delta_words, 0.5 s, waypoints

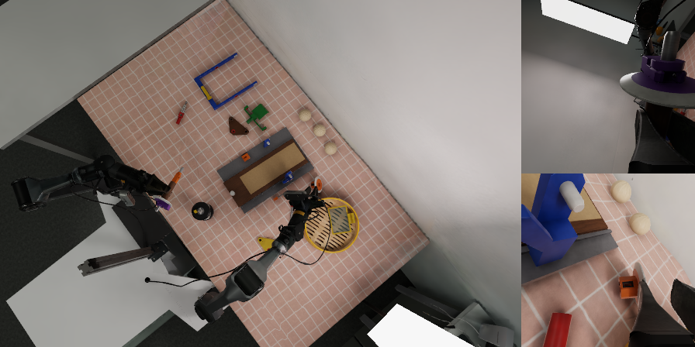R 207 1321 128, 43 51 75, 81 -58 -7, 25. L -303 1078 99, 92 -10 -37, -3 94 -33, 20. Camera 1400, 0 99 14, 100 0 0

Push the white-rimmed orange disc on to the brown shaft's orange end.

R left 2 down 8 away 5 ccw 4 tipright 2 close 1 L right 0 close 20
